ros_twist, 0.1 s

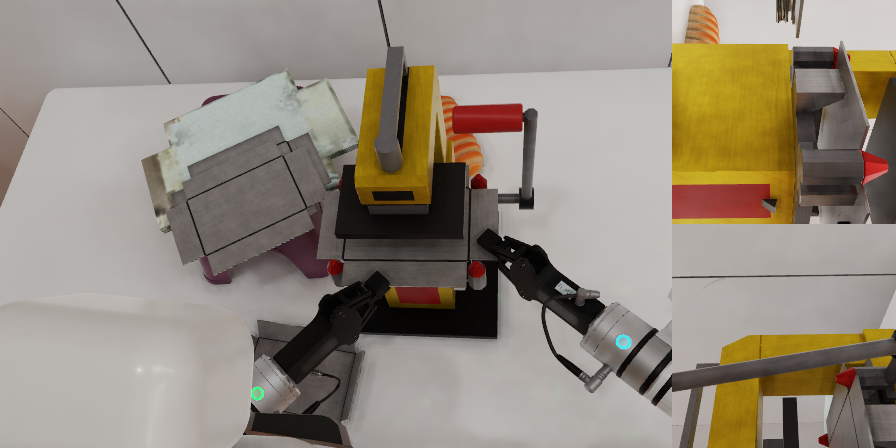R 350 -172 178, 64 77 0, 1 0 -100, 2. L 299 -59 177, 75 -67 1, 0 0 100, 2. Camera -1 -197 859, 46 24 -85, 12 -97 -21

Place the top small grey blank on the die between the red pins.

right_twist: {linear: {x: -0.007, y: 0.010, z: 0.000}, angular: {x: 0.00, y: 0.07, z: 0.00}}
right_gripper: {position: 0.020}
left_twist: {linear: {x: 0.001, y: 0.003, z: -0.002}, angular: {x: 0.01, y: 0.09, z: 0.00}}
left_gripper: {position: 0.017}
